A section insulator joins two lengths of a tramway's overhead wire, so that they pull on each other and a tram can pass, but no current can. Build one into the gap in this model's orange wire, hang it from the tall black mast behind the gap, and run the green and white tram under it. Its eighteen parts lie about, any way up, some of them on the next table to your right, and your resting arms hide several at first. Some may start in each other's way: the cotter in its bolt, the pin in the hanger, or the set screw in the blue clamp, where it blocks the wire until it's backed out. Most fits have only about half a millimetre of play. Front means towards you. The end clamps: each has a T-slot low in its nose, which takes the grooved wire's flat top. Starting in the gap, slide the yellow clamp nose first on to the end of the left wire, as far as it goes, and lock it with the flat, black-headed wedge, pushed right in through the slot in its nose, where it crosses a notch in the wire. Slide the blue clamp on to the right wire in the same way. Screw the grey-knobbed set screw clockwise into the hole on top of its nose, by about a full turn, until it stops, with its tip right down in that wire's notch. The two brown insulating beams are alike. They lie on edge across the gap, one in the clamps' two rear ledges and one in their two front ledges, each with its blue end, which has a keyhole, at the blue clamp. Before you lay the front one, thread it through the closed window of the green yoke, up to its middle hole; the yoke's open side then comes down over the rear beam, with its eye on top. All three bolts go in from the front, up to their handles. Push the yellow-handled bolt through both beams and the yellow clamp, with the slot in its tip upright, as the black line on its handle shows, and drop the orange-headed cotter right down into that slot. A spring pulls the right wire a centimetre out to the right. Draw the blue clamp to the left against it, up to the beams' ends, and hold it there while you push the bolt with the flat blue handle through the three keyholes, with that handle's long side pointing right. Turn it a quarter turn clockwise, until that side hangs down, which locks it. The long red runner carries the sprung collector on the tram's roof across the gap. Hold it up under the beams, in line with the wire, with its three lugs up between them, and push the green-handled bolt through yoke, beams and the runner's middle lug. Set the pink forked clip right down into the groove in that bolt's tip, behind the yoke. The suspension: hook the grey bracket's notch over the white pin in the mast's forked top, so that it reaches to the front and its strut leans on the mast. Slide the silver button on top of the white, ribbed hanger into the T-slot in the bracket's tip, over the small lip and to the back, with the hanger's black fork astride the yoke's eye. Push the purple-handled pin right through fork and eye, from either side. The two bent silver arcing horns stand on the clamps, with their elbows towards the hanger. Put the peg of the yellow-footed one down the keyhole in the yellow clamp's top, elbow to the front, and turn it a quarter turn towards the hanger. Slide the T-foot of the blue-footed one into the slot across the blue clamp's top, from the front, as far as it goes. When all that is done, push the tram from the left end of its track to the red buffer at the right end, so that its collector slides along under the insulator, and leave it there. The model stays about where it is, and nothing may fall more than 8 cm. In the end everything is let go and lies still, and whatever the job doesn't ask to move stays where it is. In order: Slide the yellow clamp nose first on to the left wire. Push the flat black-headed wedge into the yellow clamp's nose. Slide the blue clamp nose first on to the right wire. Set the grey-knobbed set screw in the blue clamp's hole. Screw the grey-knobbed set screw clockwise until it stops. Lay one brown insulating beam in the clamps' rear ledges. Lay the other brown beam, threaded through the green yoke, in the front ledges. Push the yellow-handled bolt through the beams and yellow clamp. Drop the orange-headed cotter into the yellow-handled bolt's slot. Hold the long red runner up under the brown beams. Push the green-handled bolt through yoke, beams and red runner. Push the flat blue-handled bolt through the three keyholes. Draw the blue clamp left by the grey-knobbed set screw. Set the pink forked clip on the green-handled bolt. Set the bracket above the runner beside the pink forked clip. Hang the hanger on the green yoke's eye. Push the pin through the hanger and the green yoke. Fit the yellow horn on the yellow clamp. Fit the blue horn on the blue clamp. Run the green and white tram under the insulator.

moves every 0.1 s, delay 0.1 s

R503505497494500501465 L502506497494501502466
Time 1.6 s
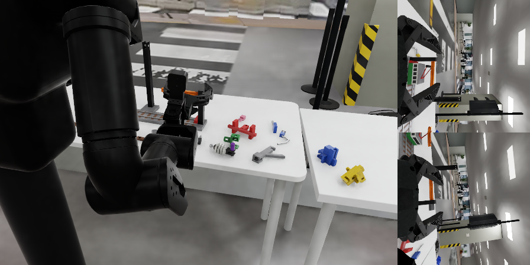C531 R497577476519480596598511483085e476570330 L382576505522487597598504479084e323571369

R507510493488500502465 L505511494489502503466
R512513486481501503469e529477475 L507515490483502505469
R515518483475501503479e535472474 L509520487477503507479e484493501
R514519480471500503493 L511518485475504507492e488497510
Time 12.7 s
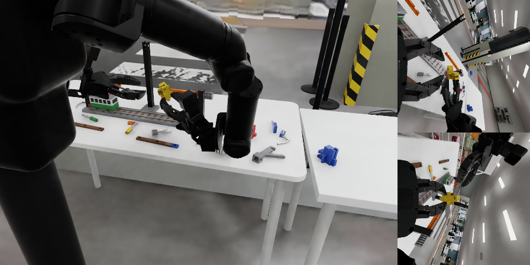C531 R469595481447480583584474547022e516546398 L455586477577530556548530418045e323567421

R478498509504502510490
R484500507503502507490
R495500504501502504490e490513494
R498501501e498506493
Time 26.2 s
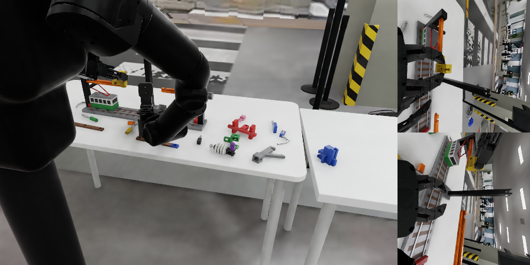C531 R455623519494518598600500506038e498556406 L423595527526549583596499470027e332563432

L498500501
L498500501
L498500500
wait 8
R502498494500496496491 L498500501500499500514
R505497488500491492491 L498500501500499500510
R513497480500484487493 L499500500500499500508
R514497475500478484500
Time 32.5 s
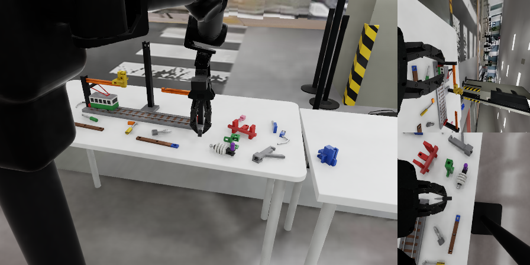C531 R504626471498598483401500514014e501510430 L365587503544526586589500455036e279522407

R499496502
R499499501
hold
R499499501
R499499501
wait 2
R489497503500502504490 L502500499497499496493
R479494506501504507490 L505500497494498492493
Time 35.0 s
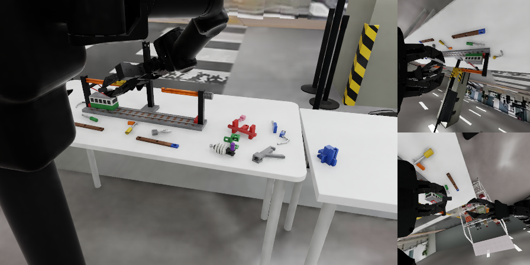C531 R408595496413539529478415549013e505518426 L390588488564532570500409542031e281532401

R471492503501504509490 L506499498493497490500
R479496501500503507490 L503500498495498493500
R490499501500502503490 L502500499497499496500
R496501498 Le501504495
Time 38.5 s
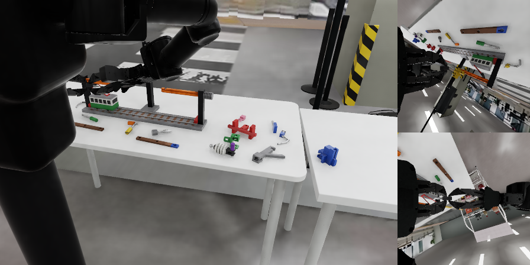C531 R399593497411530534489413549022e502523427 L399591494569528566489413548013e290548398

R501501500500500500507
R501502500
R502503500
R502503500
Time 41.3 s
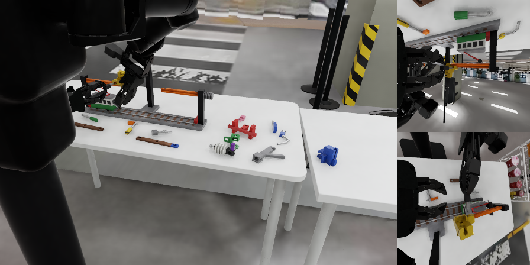C531 R423619509455587523545500589029e489516435 L410600512553501585502400500013e316570402

R498499499
R498499499
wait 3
L501501501
L502501502500498500490
L502500503500497500490
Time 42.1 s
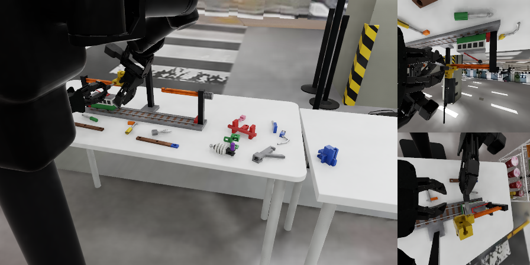C531 R422619509455586523545500589029e489516435 L410600512552501586502400499013e317570402

L503501503499497500490
L502501504
L502500504
L501500505
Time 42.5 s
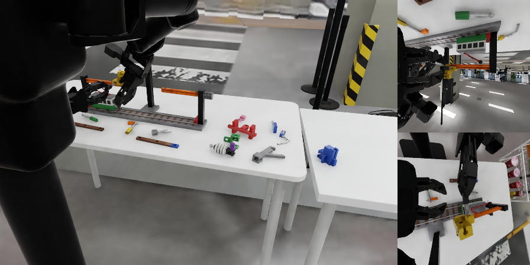C531 R422619509455586523545500589029e489516435 L411600513549501587502400500013e320572402

L502500505
L502500504
L502500503
L502500503
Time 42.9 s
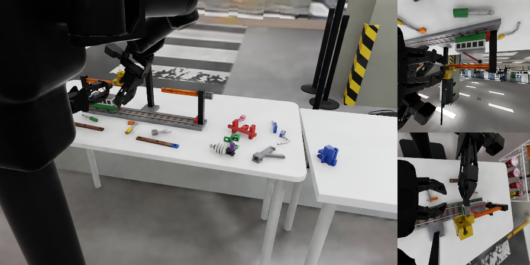C531 R422619509455586523545500589029e489516435 L411600515549501587502400500013e321572403

L502500504
L501500503
hold
hold
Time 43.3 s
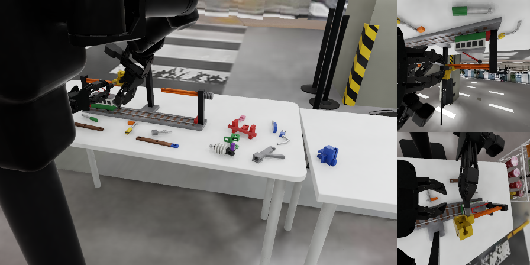C531 R422619509455586523545500589029e489516435 L412600516549501587502400500013e321572404

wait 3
L501500502
L502500504
L502500506
L502500506
L502500507
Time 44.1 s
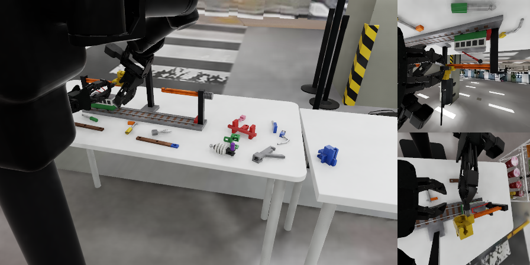C531 R422619509455586523545500589029e489516435 L413600518549501587502400500013e322572405

L502501507
L502501507
L502501506
L502501505
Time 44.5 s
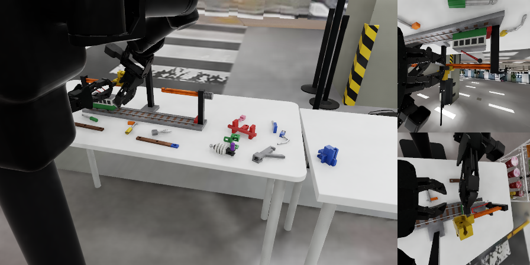C531 R422619509455586523545500589029e489516435 L413600521549501587502400500013e324572407

L502501504
L501501502
hold
hold
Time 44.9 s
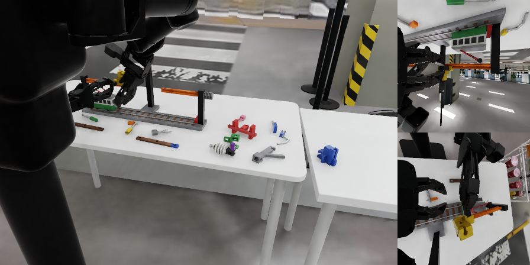C531 R422619509455586523545500589029e490515435 L414600522549501587502400500013e324572408

hold
R507493501500501499540 L500501501500500499514
R514486501501502499540 L500501501500500499510
R529476505503504499540 L500500500500499500507
R538471505503505498530
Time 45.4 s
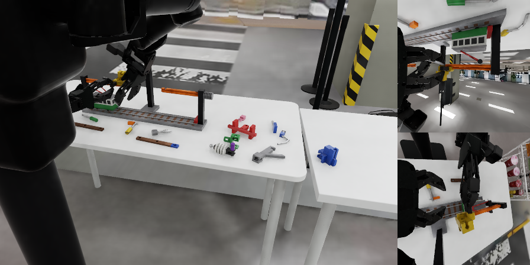C531 R428614509456586525547499588065e495511433 L414601522549501587502400500021e324572407

R550469508504507497518 L497499494
R555470509505508496510 L493500488
R562475509505508495500 L490501484
R563479508506508494500 L490500482
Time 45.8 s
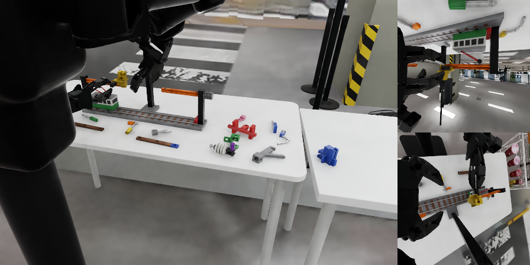C531 R450602513463587534556491582084e507504426 L412600518549501587502400500021e322572405

R567484507506509492500 L491500484
R567487505506509492500 L492500487
R567490504506509492500 L495499494
R568492502506509492500 L498500498
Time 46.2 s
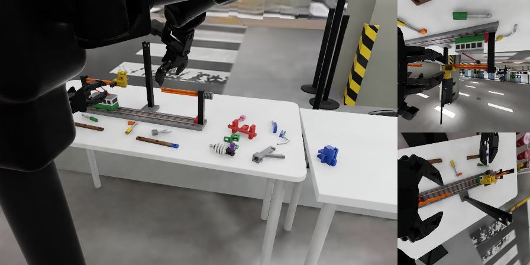C531 R478596515478586546565478573084e517499417 L409601513549501587501400500021e319571402

R568493500505509491500
R569494499505509491500
R568495497506509490500
R569496494505509490500
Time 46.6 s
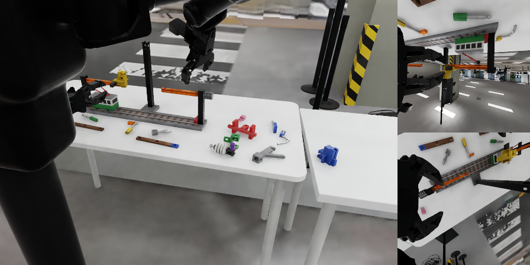C531 R506593515496583555570463561084e524498408 L409600513549501587502400500021e319571401

R563496492504508490500
R561496492505508490500
R550498491504507492500
R542500491503506494500
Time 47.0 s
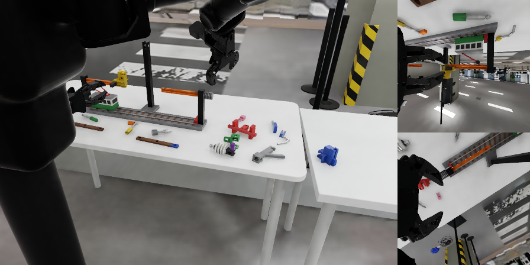C531 R530592512513579560571450550084e528498402 L409600513549501587502400500021e319571401

R529500494502504495500
R522500495501503496500e501497497
R511500498
R505500500
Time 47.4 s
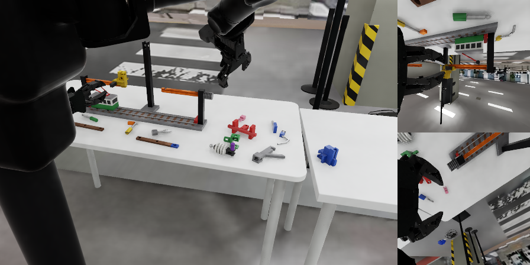C531 R539592510519577561570446546084e530498399 L409600513549501587502400500021e319571401

hold
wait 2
R511494499502502499500
R520489497503504499500
R536481494505506498500
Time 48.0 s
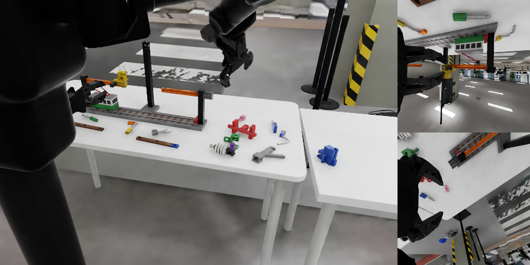C531 R542590510521576562571445543084e531498396 L409600513549501587502400500021e319571401

R546475492507508497500
R555471487509511497500
R557469484509511498500
R559469479509512498500
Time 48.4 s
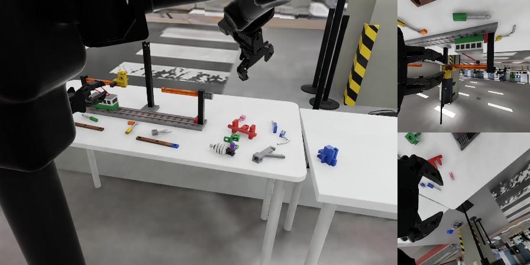C531 R564579505533567566574438526084e535498387 L409600513549501587502400500021e319571401

R560469476510513498500
R559472471510513498500
R557473468511513499500
R555476464511514499500
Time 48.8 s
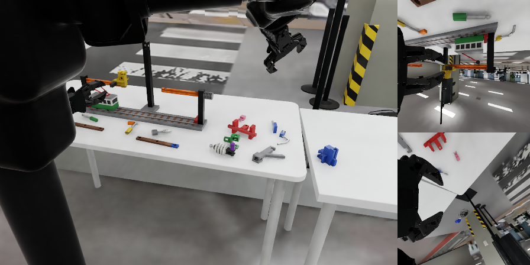C531 R588567493547557568575434503084e537501373 L409600513549501587502400500021e319571401

R554479461511514499500
R551484456511514500500
R551488452511515501500
R547495448512516502500
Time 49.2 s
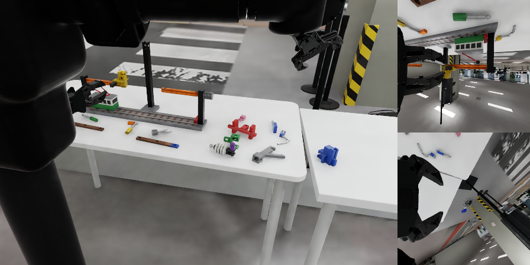C531 R609561475561546564573436477084e538507359 L409600513549501587502400500021e319571401

R544500446512517502500
R538512442512517504500
R532519442513518505500
R523534442513519506500
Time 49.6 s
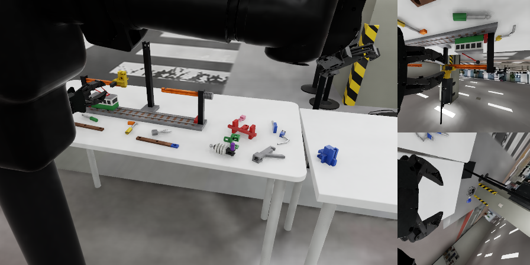C531 R625564452574538555566447448084e535515347 L409600513549501587502400500021e319571401

R515542447513518507500e488529478
R502554456512517510500e488532484
R491560467514517511500
R479562483513514511500
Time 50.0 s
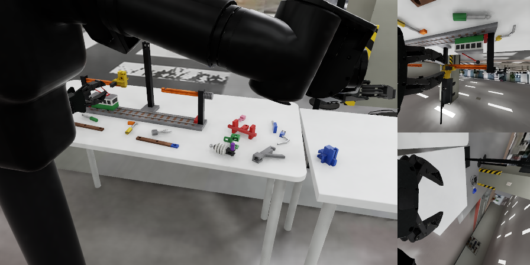C531 R628583434582538542554468422084e530526341 L409600513549501587502400500021e319571401

R471566491512513512500
R463560507511510512500
R458556516510509512500
R462548523509507510500
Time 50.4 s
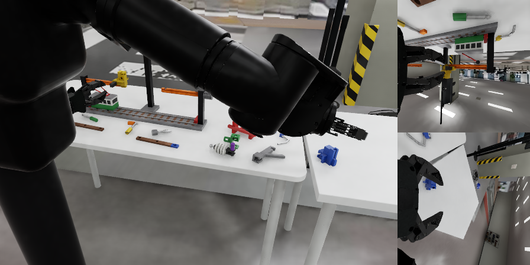C531 R614608434582545535544490411084e525540343 L409600513549501587502400500021e319571401

R466546525508505509500
R484540518505503505500
R499538510
R506529504
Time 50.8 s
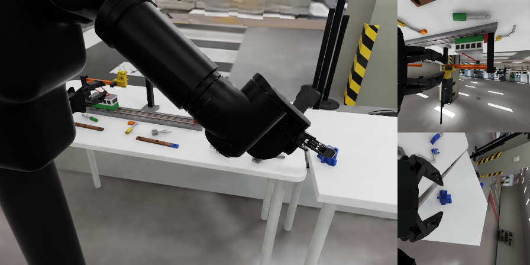C531 R607625441580549535540500408084e519552350 L409600513549501587502400500021e319571401

R505522503
R503510502
R501503500
hold
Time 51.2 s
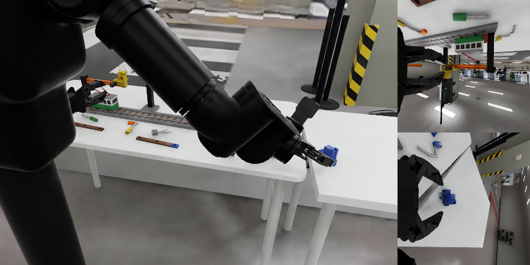C531 R608630441580550534539500408084e517556356 L409600513549501587502400500021e319571401

hold
R506504504500499500500
R512509508500498500500
R514511508
R514511507
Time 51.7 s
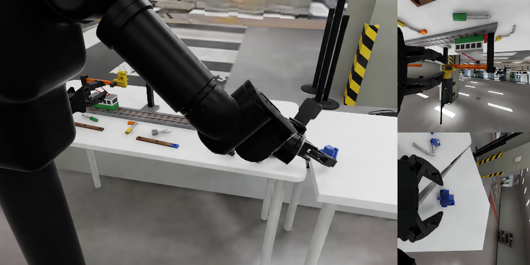C531 R612633444579549536541500409084e516557360 L409600513549501587502400500021e319571401

R512509506
R510507505
R505504502500500501460
R502502501500500500460
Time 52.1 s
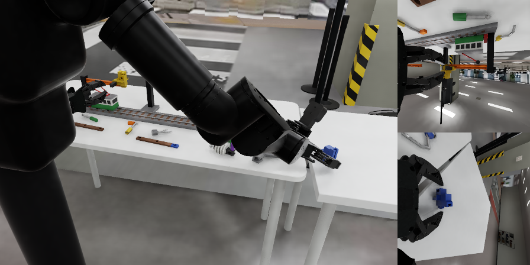C531 R616636446579550536541500409081e516558367 L409600513549501587502400500021e319571401

R500501500499500500460
R499501500500500500460
R499501500500499500460
R499501500500499500460
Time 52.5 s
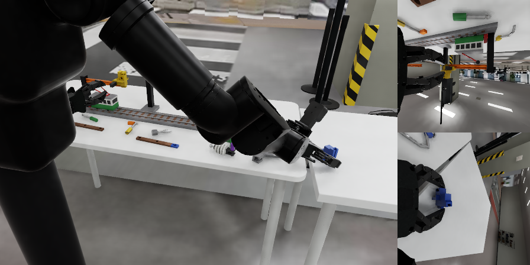C531 R616636446579549536541500409068e516558368 L409600513549501587502400500021e319571401

R500501499499500500460
R500493499
R500486499
R501477501
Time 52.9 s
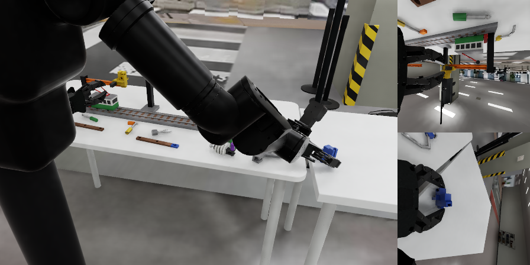C531 R616634445579550535541499409068e517556365 L409600513549501587502400500021e319571401

R501474501
R501478502
R500484501
R500492501
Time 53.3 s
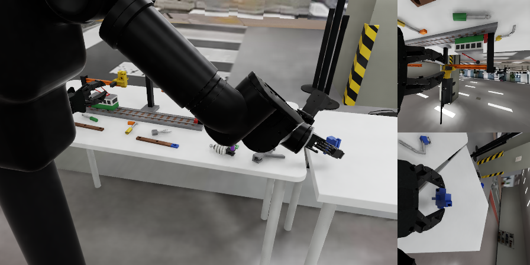C531 R616626446579550535541499409068e519554361 L409600513549501587502400500021e319571401

R501496500
R501498500
R501498500
R501498501
R501498501
R501498500
hold
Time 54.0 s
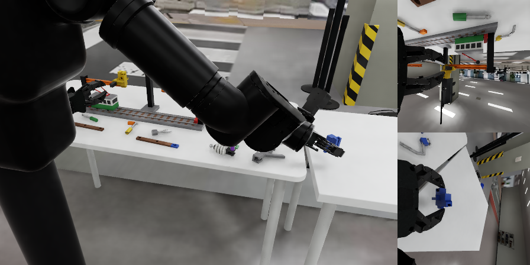C531 R616625446579550536541500409068e520553360 L409600513549501587502400500021e319571401

hold
hold
hold
R490497505502498502490 L502502499500503505500
R482493510504496504490 L505504499501507509500
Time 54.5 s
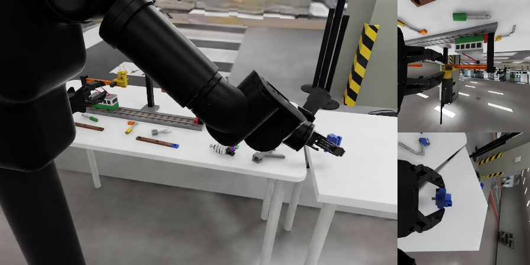C531 R615624446578550537542501409068e520553358 L409601513550502587504400500021e317570403

R469488517507493505490 L509506498502511515500
R459485522509492507490 L512509498502514521500
R448483529511490509490 L514510497502517525500
R444480532512489510490 L516509497503519527500
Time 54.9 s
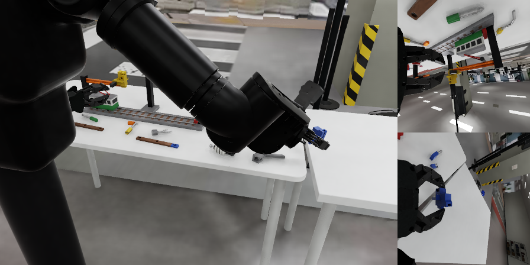C531 R599619455568553551550517415068e520551351 L413606511563517576532406495021e312564410

R441480532512489510490 L516509497503520528500
R441481531512490510490 L516509497503520528500
R440480530512490511490 L516509498504520528500
R440478529512490511490 L516509498504520528500
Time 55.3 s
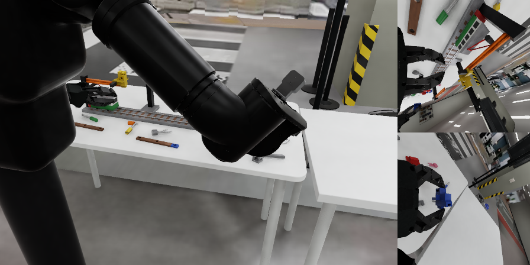C531 R574611468551551569558539428068e517552345 L420611509570543557564427477021e309556424

R440477528512491510490 L514510499503519528500
R439477527511491511490 L514509500504519528500
R438476526511491511490 L515509499504520528500
R439474526512491511490 L514510500503519528500
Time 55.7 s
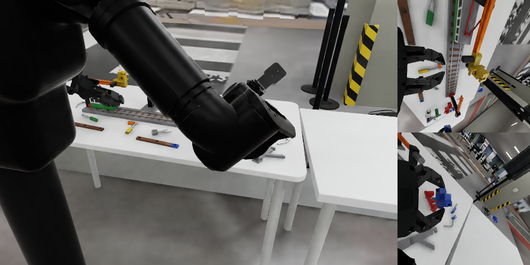C531 R550601479534546582558558444068e514555343 L426617507560569540578458453021e317549439

R437475524511491512490 L512509502503518527500
R437475524511492511490 L511509501504517526500
R436474524511492511490 L508508502503514522500
R436475523511491513490 L507507501502512518500
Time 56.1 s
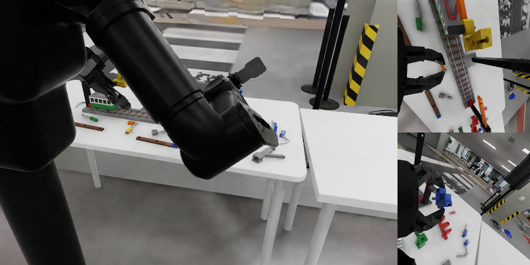C531 R525592489517537591553575460068e508560344 L432621505541586530573488433021e334542452

R436474522511491513490 L502505504502508513500
R436476521511492513490 L501503503501505509500
R434479522511492514490e474521515 L498502503501502505500
R434481522510492515490 L498501502
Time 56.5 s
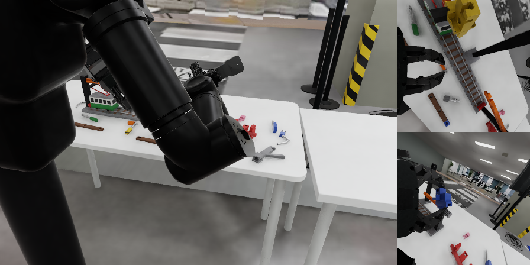C531 R499583497500524597540589478068e501567348 L433622505532590528568499427021e344539456

R433486523509492515490 L496501502
R434490524509492516490 L497501501
R436501526508493516490 L498501501
R438509528507494516490
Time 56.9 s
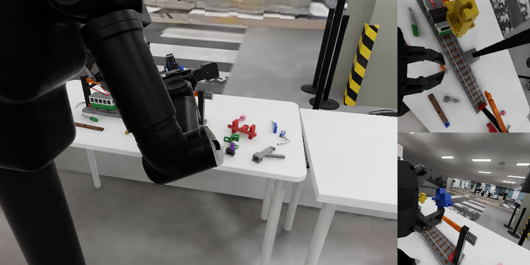C531 R472579507486509599520598494068e489574357 L433622506531590529568500427021e344538457

R446522529504494514490
R455530530503495512490
R470532527501497508490
R478531522500498506490e497499530
